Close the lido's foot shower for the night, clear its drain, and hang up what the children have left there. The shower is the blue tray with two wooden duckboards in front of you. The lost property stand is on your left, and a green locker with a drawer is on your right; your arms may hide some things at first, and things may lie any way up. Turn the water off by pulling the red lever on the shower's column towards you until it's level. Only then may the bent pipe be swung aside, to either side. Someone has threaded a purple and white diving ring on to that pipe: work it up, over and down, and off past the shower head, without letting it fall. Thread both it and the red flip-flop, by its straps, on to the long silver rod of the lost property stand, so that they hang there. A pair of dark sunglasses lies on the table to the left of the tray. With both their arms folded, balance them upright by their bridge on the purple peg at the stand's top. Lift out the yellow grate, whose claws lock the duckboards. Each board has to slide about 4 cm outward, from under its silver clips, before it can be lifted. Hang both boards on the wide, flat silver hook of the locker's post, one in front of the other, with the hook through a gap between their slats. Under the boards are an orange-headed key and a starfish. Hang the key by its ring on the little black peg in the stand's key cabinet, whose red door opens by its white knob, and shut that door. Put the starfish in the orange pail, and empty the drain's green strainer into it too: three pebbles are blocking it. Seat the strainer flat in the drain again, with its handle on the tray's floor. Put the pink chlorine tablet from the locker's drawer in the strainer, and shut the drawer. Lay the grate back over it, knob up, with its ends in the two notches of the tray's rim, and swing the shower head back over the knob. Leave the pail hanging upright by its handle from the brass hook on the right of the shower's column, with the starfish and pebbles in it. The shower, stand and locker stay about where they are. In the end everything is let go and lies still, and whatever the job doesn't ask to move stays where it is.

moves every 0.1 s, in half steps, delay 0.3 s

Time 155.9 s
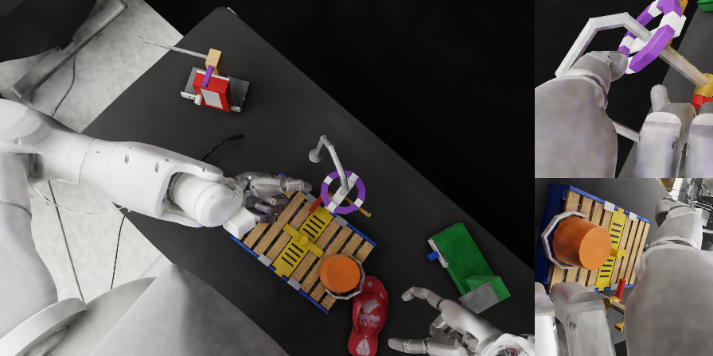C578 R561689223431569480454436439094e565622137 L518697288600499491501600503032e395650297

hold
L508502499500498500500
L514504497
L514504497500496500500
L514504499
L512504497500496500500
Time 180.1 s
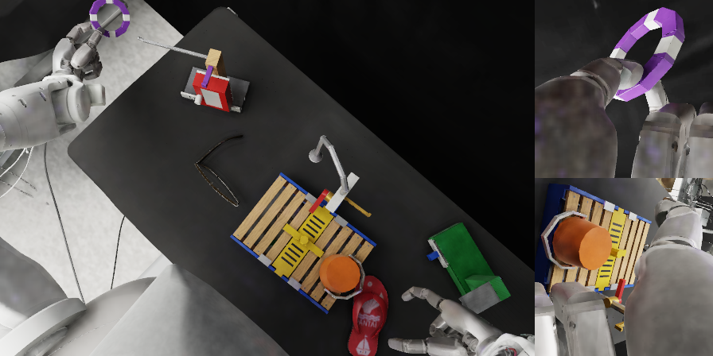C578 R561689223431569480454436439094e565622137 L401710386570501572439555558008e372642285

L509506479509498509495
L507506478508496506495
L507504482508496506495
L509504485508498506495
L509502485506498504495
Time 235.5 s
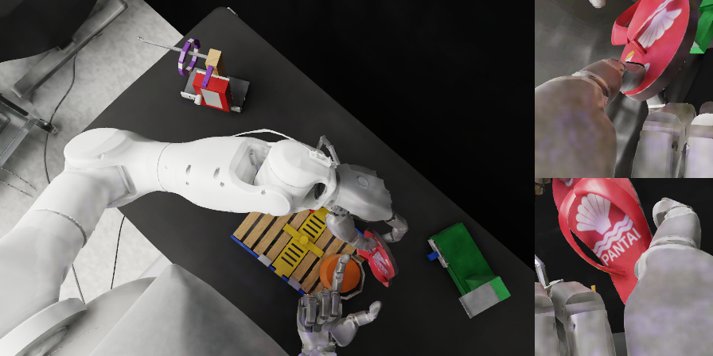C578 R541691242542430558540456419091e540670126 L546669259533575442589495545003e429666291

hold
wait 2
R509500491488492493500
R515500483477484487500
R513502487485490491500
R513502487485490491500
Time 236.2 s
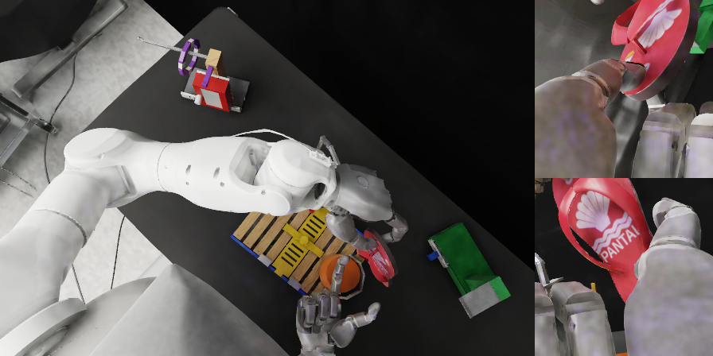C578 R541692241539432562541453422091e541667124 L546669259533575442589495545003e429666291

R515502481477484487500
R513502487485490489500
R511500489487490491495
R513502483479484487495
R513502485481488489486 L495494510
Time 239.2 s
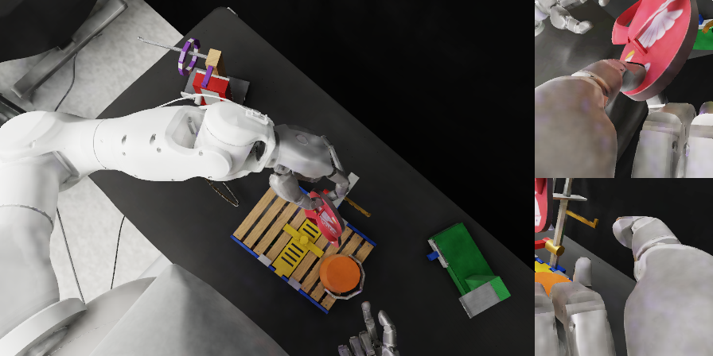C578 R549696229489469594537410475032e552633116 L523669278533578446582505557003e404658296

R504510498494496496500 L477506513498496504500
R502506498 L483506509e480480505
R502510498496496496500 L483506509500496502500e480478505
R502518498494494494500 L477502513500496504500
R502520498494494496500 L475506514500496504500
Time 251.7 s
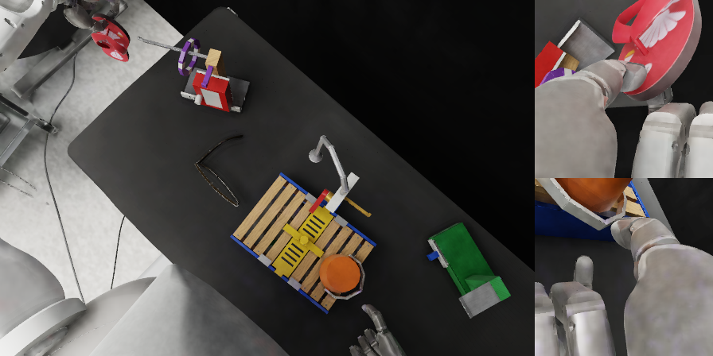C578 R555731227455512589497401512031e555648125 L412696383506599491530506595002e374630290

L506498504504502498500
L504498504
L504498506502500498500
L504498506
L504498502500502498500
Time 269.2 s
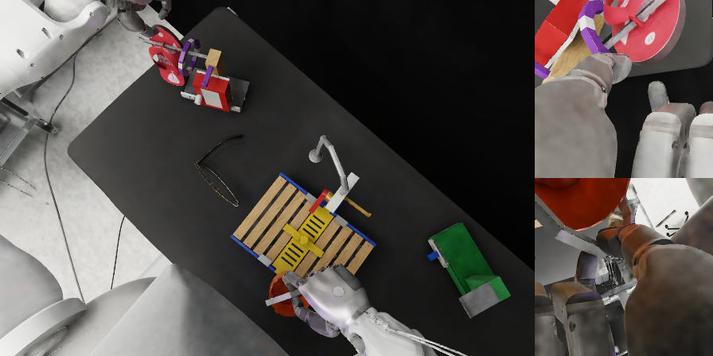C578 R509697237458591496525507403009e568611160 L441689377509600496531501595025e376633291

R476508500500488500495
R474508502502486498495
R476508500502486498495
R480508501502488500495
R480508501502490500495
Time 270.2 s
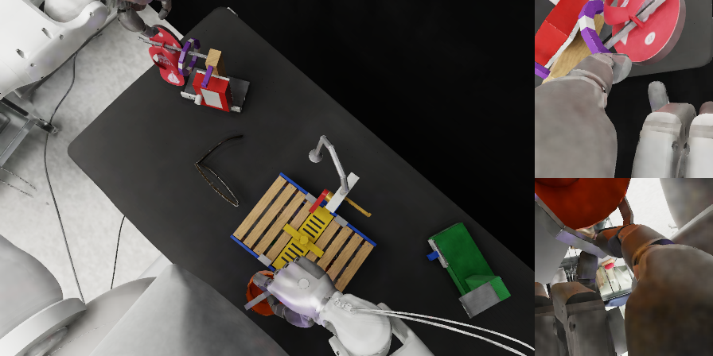C578 R498701237460591489545509411009e567612173 L441689377509600496531501595025e376633291

R490504501502494498495
R490504501500494498495
R492504501
R492504501500496500495
R492504501500494500495
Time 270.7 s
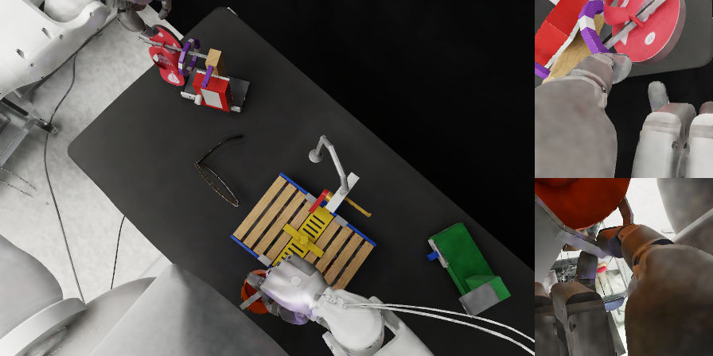C578 R495702237462592488550510414009e567613177 L441689377509600496531501595025e376633291

R492504501
R494504502502496500495
R494504502
R492502501500496500495
R492502501
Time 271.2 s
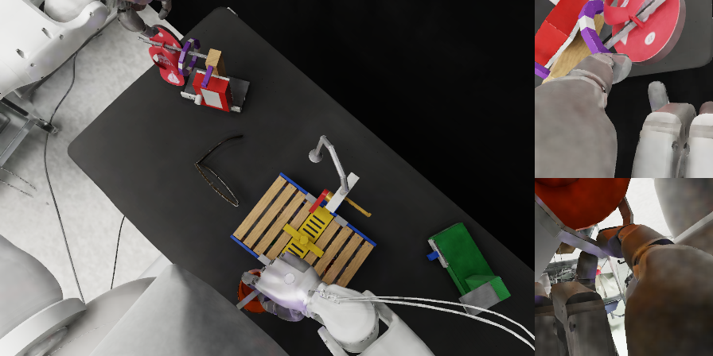C578 R493703238462592487553510416009e566614180 L441689377509600496531501595025e376633291

R492504501500496500495
R494504502
R494502500502496500495
R494502502
hold
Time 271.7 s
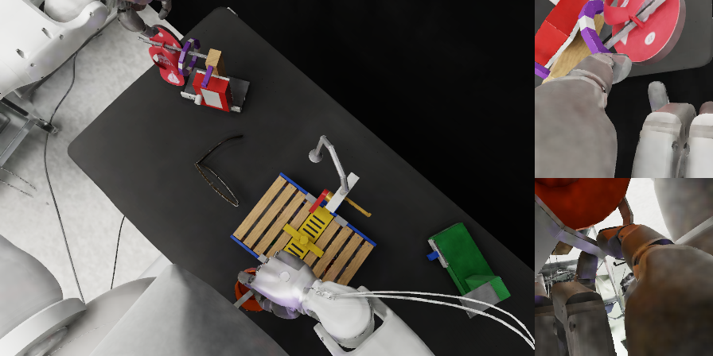C578 R492704238463592485556510418009e566614182 L441689377509600496531501595025e376633291

hold
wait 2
R500512500
R500524500
R500528498
R500524498
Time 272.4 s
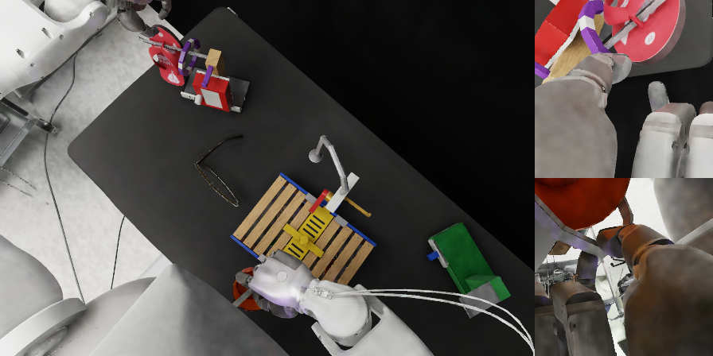C578 R491705238463592486557511418009e566616183 L441689377509600496531501595025e376633291

R498522500
R498526500
R500528498
R500524498
R500524500
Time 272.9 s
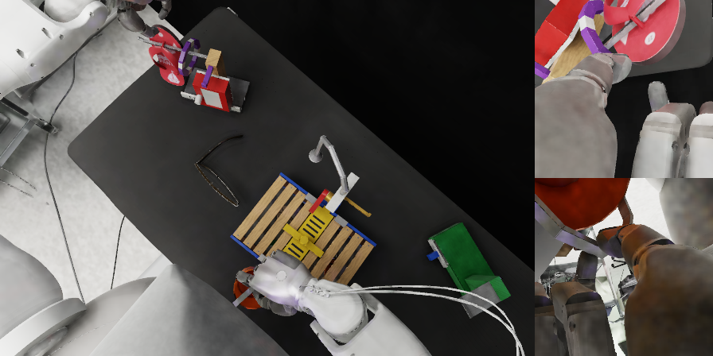C578 R491712238463592486557511418009e565620186 L441689377509600496531501595025e376633291

R500526500
R498526498
R498518498
R500516500
R500518500
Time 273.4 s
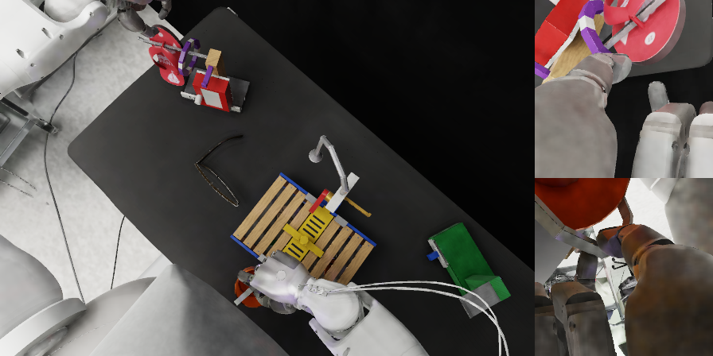C578 R491719238463592486557511418009e564624189 L441689377509600496531501595025e376633291

R492512505489498489495
R487506513477498481495
R494504508485500487495
R494506506487500487495
R492506507481500483495
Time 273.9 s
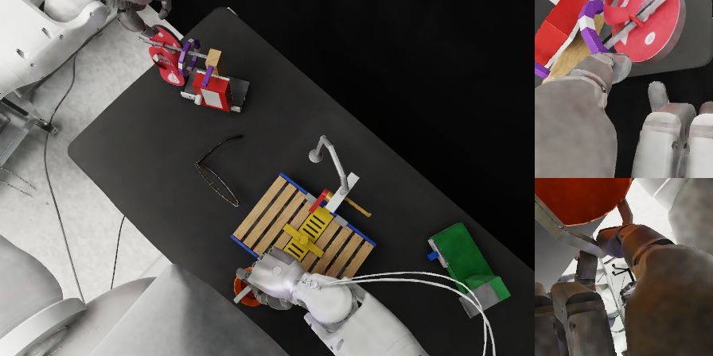C578 R489722240469593478558500418008e562625193 L441689377509600496531501595025e376633291

R492506505485498485495
R494508506485498485495
R494508506485500485495
R494508506487500487495
R496508504489500489495
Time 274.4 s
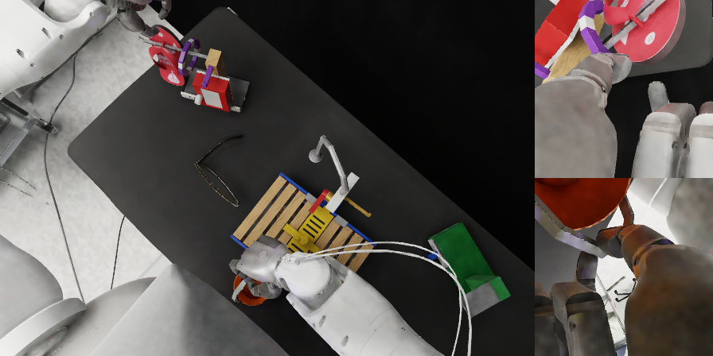C578 R487723242481592466556482419008e557622202 L441689377509600496531501595025e376633291

R496508502489500489495
R496508502489500489495
R496506502491498491495
R498506500491498491495
R498508500491500491495e494518506
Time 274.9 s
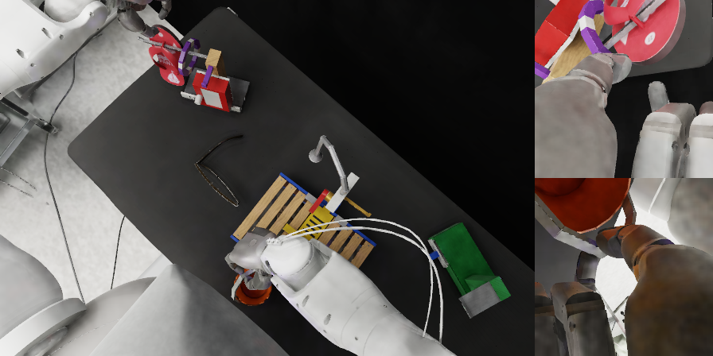C578 R486724244489589456554468422008e552622209 L441689377509600496531501595025e376633291

R498506500492500494495e500522502
R498508500492500494495
R496508500491500491495
R496508500491500491495
R498508500491500491495e494524506
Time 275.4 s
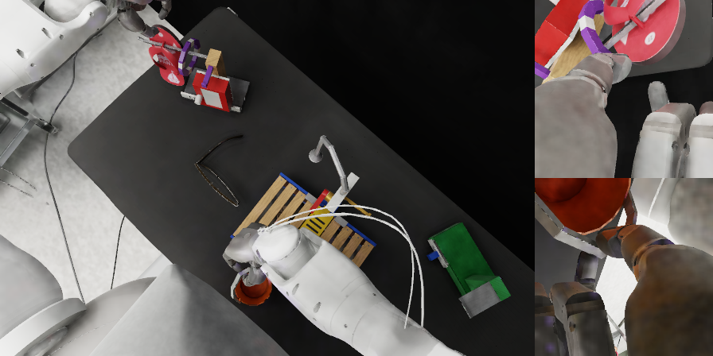C578 R485726246495586450551459425008e549625212 L441689377509600496531501595025e376633291

R498506502491498491495e496528504
R498508502491500491495
R498506500494500496495
R500502498
hold
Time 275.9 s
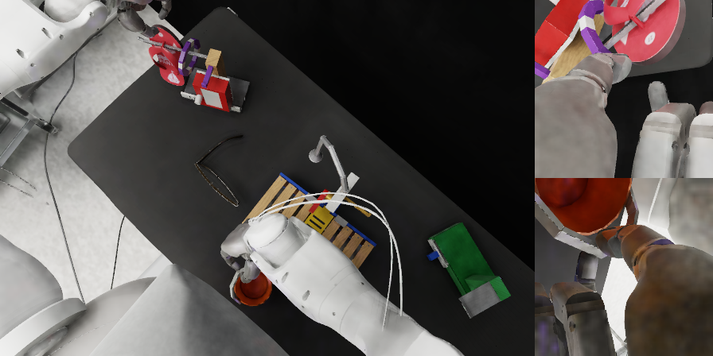C578 R484727246502582442548449429008e547628214 L441689377509600496531501595025e376633291

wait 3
R504500498500500500514
R504500500500500498509
R504498502500500498517
R504496502500500500514e511518489
R502498502500500502506e511518489
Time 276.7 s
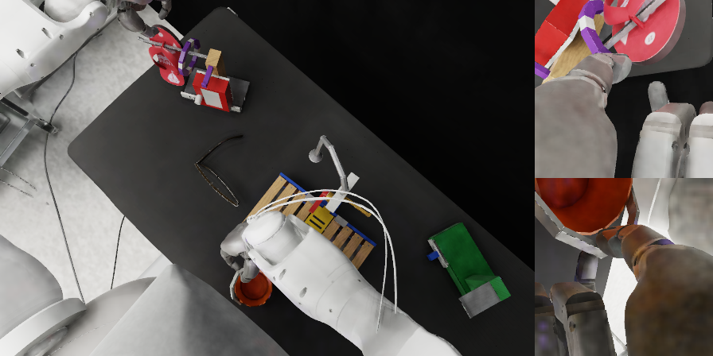C578 R484728246502581442547448429013e546629214 L441689377509600496531501595025e376633291

hold
R499490508
R499480516
R499476518
R499484510e506508494
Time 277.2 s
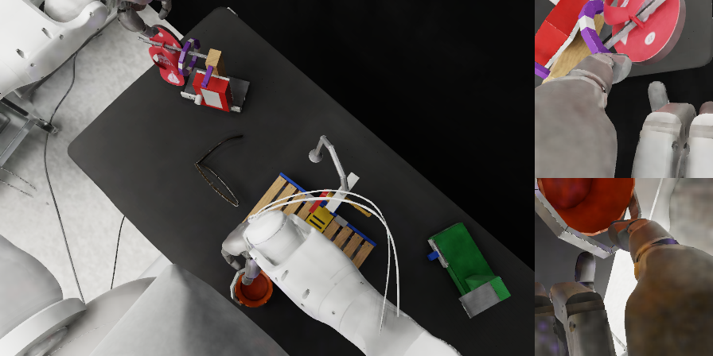C578 R485727247502581442548448429025e547631213 L441689377509600496531501595025e376633291

R499484510e506512492
R499480514
R499476518
R497484510
R498494504
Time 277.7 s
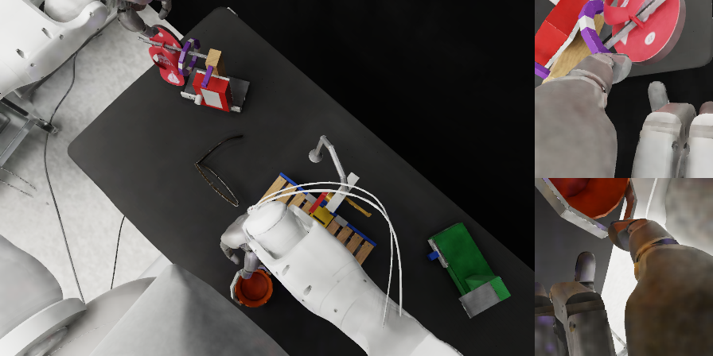C578 R485722251502581442548448429025e547631213 L441689377509600496531501595025e376633291

Re504512494
Re504512494
hold
hold
hold
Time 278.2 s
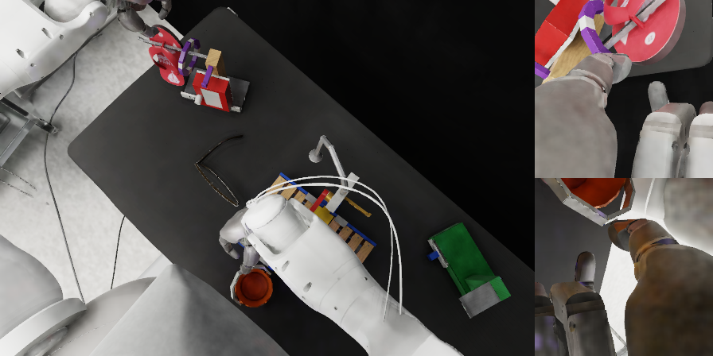C578 R484720252502581442548448429025e547630213 L441689377509600496531501595025e376633291

hold
L509500491
L517500483500500498500
L519502483500500496500
L519502483
L519500481502502498500
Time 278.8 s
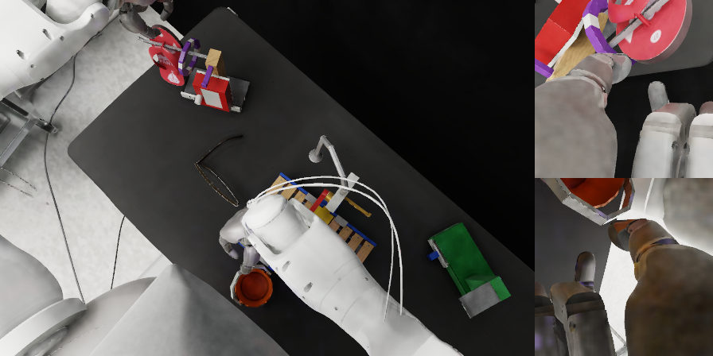C578 R484720252502581442548448429025e547631213 L443689375510599496531501595025e376632291

L519500481
L517502481500500498500
L515502485
L515502485500500498500
L517502481
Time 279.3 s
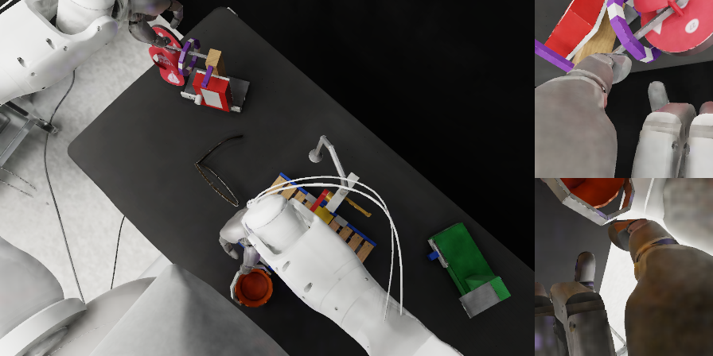C578 R484720252502581442548448429025e547631213 L449689370512599497532499595025e374631290

L517502481502502498500
L517502481
L517502481500500498500
L519502481
L517502481500500498500
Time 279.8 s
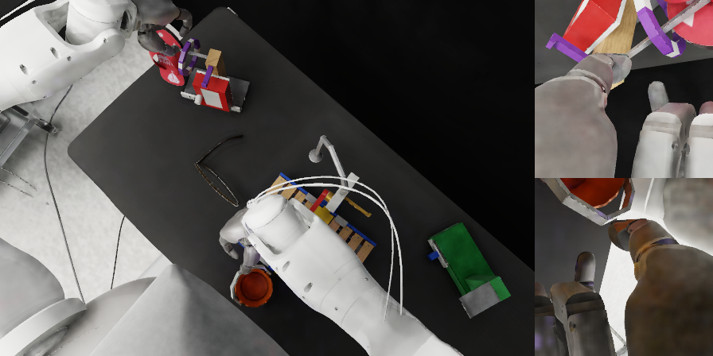C578 R484720252502581442548448429025e548631213 L453689365514599498533498594025e374630290

L513502487
L511504485500500498515
L513504479500500496515
L513504479500500496507
L515506479
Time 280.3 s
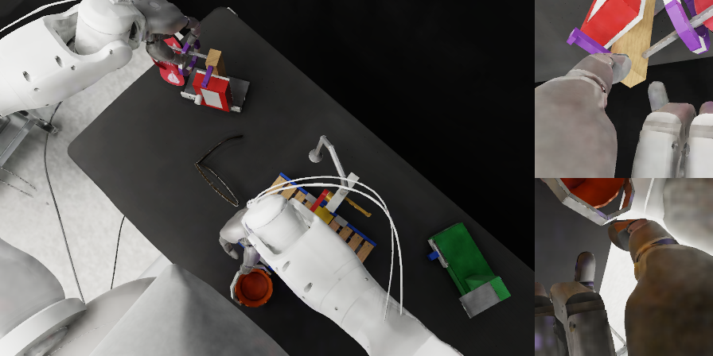C578 R484720252502581442548448429025e548631213 L458690360516599498533497594032e373630289

L515506479
L515504479500500496500
L511504483
L509506483500500498518
L511506479500500498518
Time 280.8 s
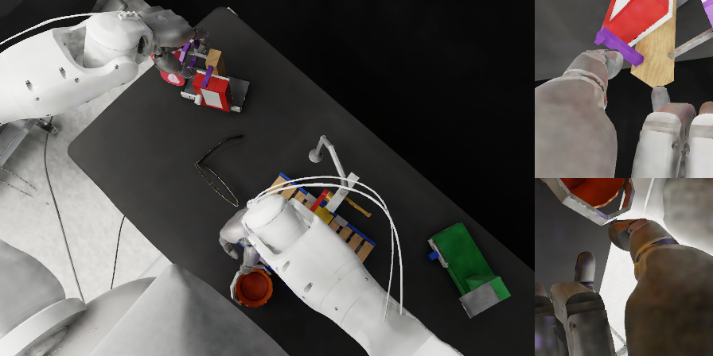C578 R484720252502581442548448429025e548631213 L462691355520598498533496594038e373629289

L511508477500500498509
L511508477500500496500
L511508477
L511508477498498498500
L507504486
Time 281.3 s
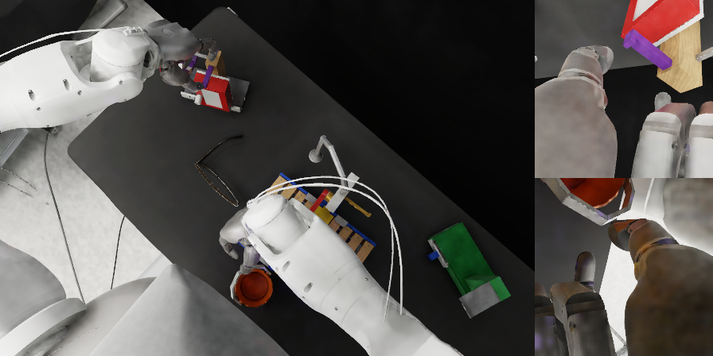C578 R484720252502581442548448429025e548631213 L465692349522597498533494594056e372628289

L505506486500500498519
L507510478500500496519
L506512476500498496508
L506512476
L508512476498498498500
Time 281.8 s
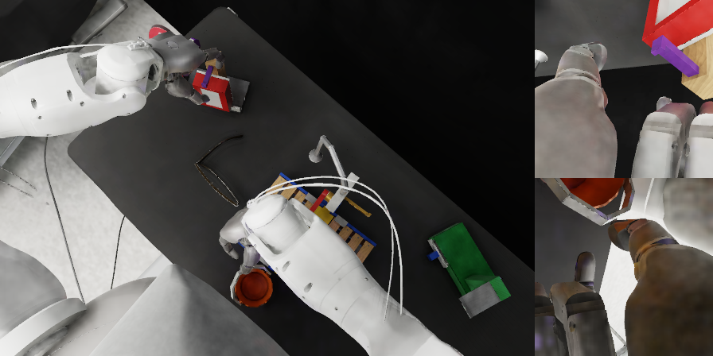C578 R484720252502581442548448429025e548631213 L468694344525597498532494594073e372628288

L507510478
L503514478498500496512
L501516478498500496512
L501518478500498496506
L501518478
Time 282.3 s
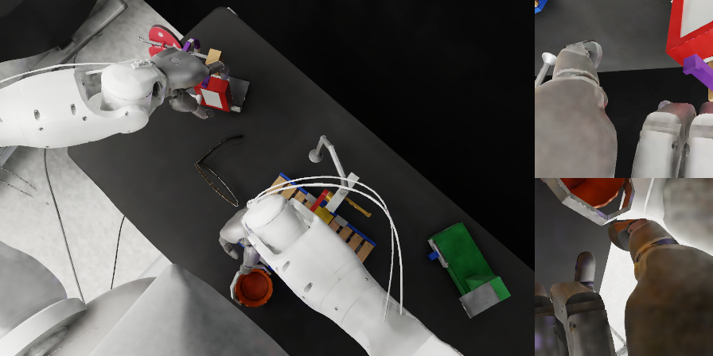C578 R484720252502581442548448429025e548631213 L470697337528596497531494595079e371627288

L501518478498498498500
L501516480
L499520480498500496500
L495522482
L495522482500498498500
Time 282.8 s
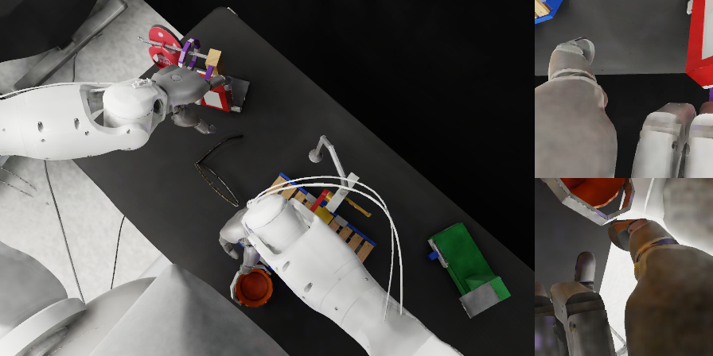C578 R484720252502581442548448429025e548631213 L470701332531595497529494595085e371627288

L495520484500496498500
L495522482498498498500
L495522482498500496500
L495522482
L493522484498498498500
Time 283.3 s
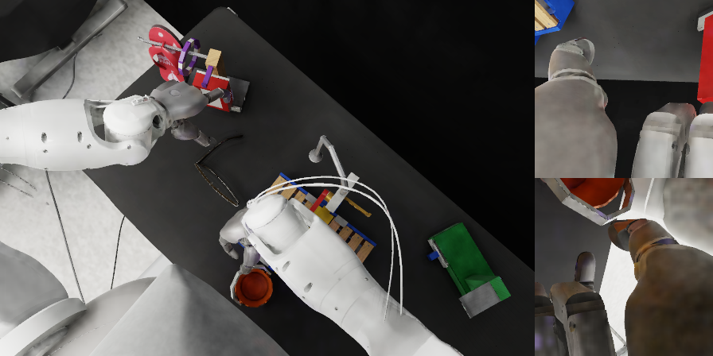C578 R484720252502581442548448429025e548631213 L469707327533594497528493596085e371628288

L491522485
L491522485498498496500
L491522483
L491522483498498498500
L491522485498496498500
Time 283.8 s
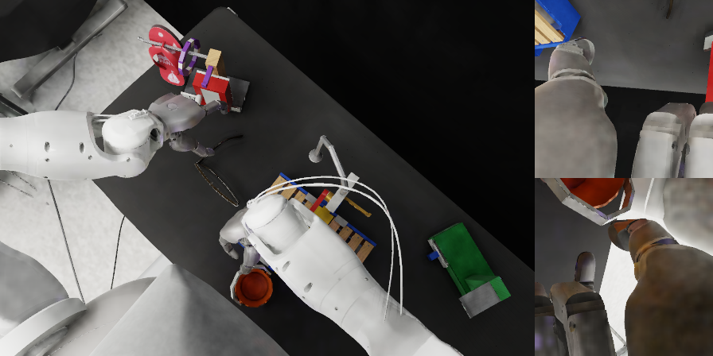C578 R484720252502581442548448429025e548631213 L467713323537593496526494596085e371629287

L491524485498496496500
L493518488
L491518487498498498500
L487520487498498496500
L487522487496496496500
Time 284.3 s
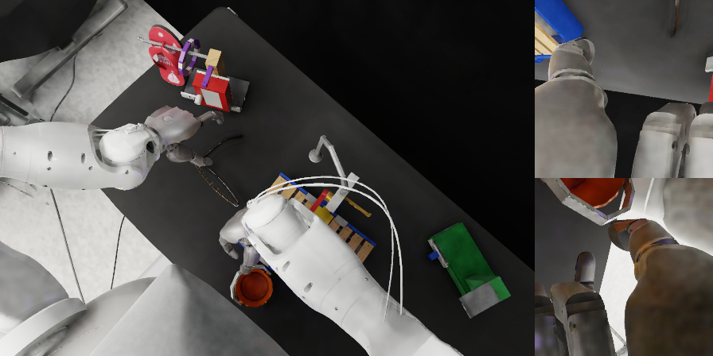C578 R484720252502581442548448429025e548631213 L465718319539592496524495597085e371630287

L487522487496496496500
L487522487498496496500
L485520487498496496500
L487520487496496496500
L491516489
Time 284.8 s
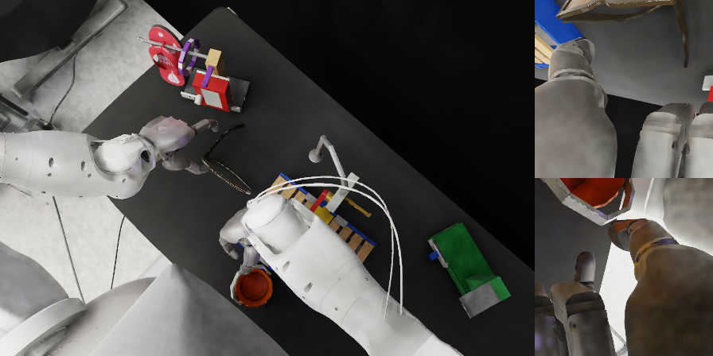C578 R484720252502581442548448429025e548631213 L461724316543590495520496598085e371631287

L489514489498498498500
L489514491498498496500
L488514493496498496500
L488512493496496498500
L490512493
